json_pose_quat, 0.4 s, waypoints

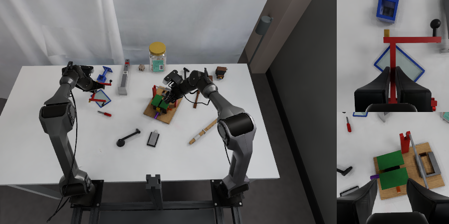R 405 -53 152, 20 51 -83, 78 -60 -18, 46. L 501 342 69, 27 -7 -96, -13 -99 4, 8. Camera -142 -38 951, 50 -1 -87, -1 -100 1
{"right": {"position": [0.405, -0.053, 0.152], "rotation": [0.198, -0.871, -0.399, -0.208], "gripper": 0.046}, "left": {"position": [0.501, 0.342, 0.069], "rotation": [0.029, 0.988, -0.061, 0.140], "gripper": 0.008}}

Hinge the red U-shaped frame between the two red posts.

{"right": {"position": [0.406, -0.052, 0.155], "rotation": [0.216, -0.881, -0.369, -0.204], "gripper": 0.045}, "left": {"position": [0.501, 0.328, 0.087], "rotation": [0.046, 0.984, -0.042, 0.167], "gripper": 0.000}}
